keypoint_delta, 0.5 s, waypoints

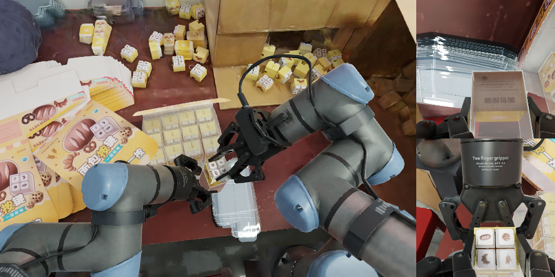R 48 549 184, -66 71 -24, -35 0 94, 42. L 32 648 178, 60 77 23, -35 -1 94, 51. Camera 747, 4 90 42, 100 -5 0

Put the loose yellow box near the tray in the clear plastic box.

R500526500487500537515500461 L500500500514500463486499538
